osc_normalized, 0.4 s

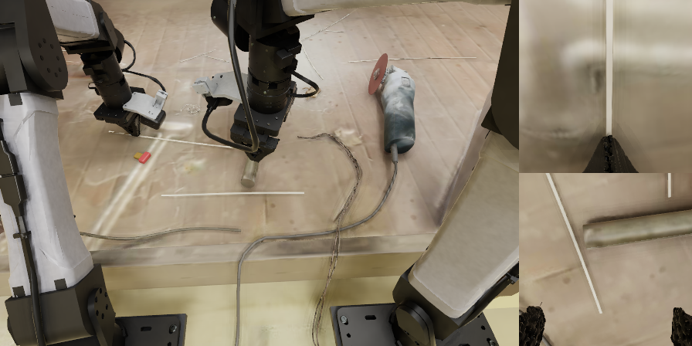R 281 -20 131, 12 9 -99, 93 -35 8, 76. L 443 273 13, 1 1 -100, -97 26 0, 2. Camera -78 -10 483, 63 0 -78, -4 -100 -3

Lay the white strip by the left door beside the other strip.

[0.017, -0.269, 0.136, 0.027, 0.008, -0.179, -0.70, -0.008, 0.002, 0.155, 0.000, 0.000, 0.000, 1.00]
